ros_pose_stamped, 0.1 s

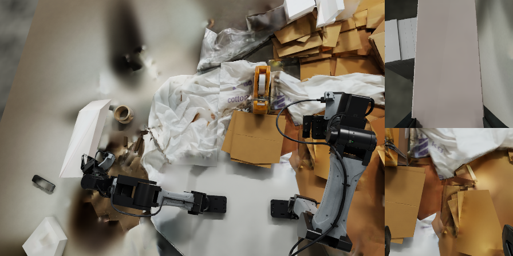R 267 -233 332, 47 1 -88, 0 -100 0, 98. L 155 704 177, 65 75 -15, -19 -4 -98, 42. Camera 7 -14 1122, 29 24 -93, 7 -97 -23
right_pose: {position: {x: 0.2674, y: -0.2332, z: 0.3319}, orientation: {x: -0.971, y: -0.001, z: -0.240, w: 0.002}}
right_gripper: {position: 0.0982}
left_pose: {position: {x: 0.1551, y: 0.7041, z: 0.1770}, orientation: {x: -0.695, y: 0.307, z: -0.193, w: 0.621}}
left_gripper: {position: 0.0422}

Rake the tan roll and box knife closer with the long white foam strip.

right_pose: {position: {x: 0.2675, y: -0.2332, z: 0.3321}, orientation: {x: -0.971, y: -0.001, z: -0.240, w: 0.002}}
left_pose: {position: {x: 0.1548, y: 0.7021, z: 0.1757}, orientation: {x: -0.695, y: 0.307, z: -0.194, w: 0.620}}
left_gripper: {position: 0.0000}
